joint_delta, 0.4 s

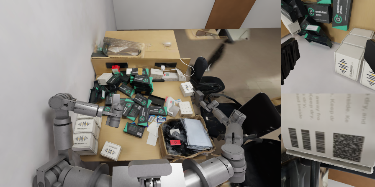R joints -46 37 28 -39 25 -10 -44, 838 -613 42, 93 16 -35, 34 6 94, 96. L joints -41 83 22 -105 -101 95 -9, 472 211 449, 52 23 -82, -86 12 -50, 65. Camera -97 36 1415, 57 -3 -82, -6 -100 0

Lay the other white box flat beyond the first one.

R516515483529486489519499 L500500500500500500500499
